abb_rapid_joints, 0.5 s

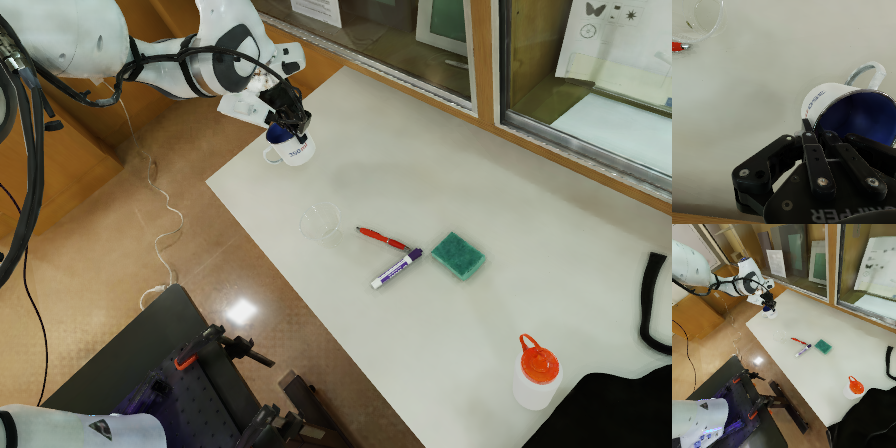R joints 18 45 7 -94 -8 139 17, 624 293 134, 0 1 -100, -20 98 1, 6. Camera 386 -393 700, 17 60 -78, 70 -63 -33
MoveAbsJ [18.5,44.5,7.5,-93.8,-7.8,138.6,17.2], vmax, fine, tool0;
g_MoveTo 6.1;

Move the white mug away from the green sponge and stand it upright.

MoveAbsJ [21.4,53.3,8.4,-82.4,-9.7,135.3,12.9], vmax, fine, tool0;
g_MoveTo 0.2;
